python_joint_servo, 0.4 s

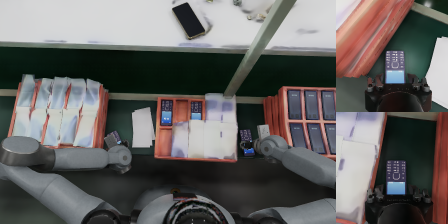R joints -150 -18 69 114 111 -25 31, 359 -338 18, 25 4 -97, 15 -99 -1, 66. L joints 157 28 -67 -125 -136 -31 -56, 331 305 18, 36 21 -91, 50 -86 0, 65. Camera 79 53 1328, 31 1 -95, 3 -100 0
right.servo_j([-2.612, -0.314, 1.210, 1.989, 1.941, -0.436, 0.539])
right.gripper.move(0.066)
left.servo_j([2.747, 0.493, -1.161, -2.188, -2.371, -0.534, -0.973])
left.gripper.move(0.065)

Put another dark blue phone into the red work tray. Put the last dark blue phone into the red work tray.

right.servo_j([-2.601, -0.325, 1.187, 1.986, 1.947, -0.412, 0.538])
right.gripper.move(0.042)
left.servo_j([2.732, 0.503, -1.132, -2.182, -2.377, -0.545, -0.950])
left.gripper.move(0.042)
